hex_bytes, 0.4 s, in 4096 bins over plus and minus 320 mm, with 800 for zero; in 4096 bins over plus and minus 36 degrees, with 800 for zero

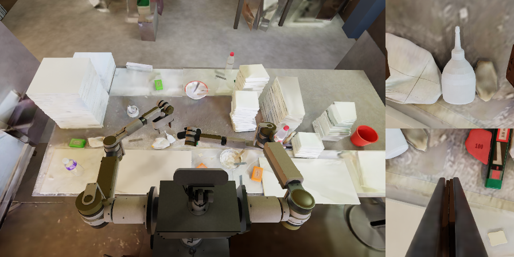R -6 1237 674, -9 94 33, 97 0 25, 0. L -168 1287 774, -1 100 0, 81 0 58, 84. Camera 1368, 2 85 52, 100 -3 0

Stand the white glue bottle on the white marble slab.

800800800800800800FFF7BE84A80A8007FD7F9000
